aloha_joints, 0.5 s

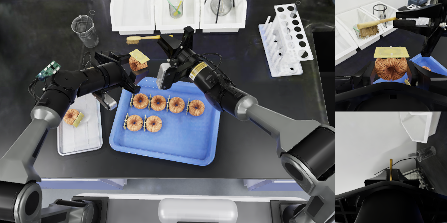R joints 38 110 -70 -5 -34 -62, 442 63 258, 76 65 -3, -28 27 -92, 4. L joints -6 86 -58 -65 35 -97, 387 141 221, 60 -59 -55, -69 -72 2, 53. Camera 2 4 856, 36 7 -93, 2 -100 -7
[-0.101, 1.508, -1.006, -1.138, 0.615, -1.694, 0.62, 0.668, 1.916, -1.222, -0.092, -0.585, -1.075, 0.04]

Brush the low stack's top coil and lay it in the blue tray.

[-0.107, 1.505, -1.007, -1.127, 0.607, -1.430, 0.15, 0.611, 1.847, -1.182, -0.218, -0.560, -0.974, 0.00]
